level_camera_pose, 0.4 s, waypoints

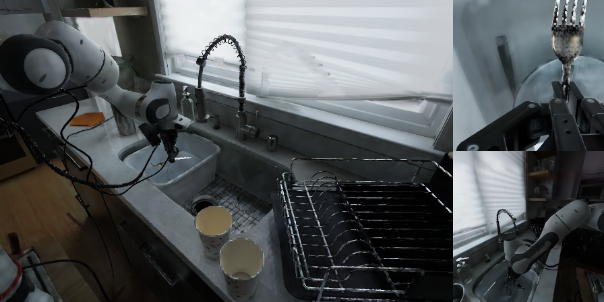R -255 578 854, -5 100 2, -54 -4 84, 9. Camera 537, -1 53 85, 100 3 0
R436644464495600502446496584009

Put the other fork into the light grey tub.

R438655479490599494445500584000
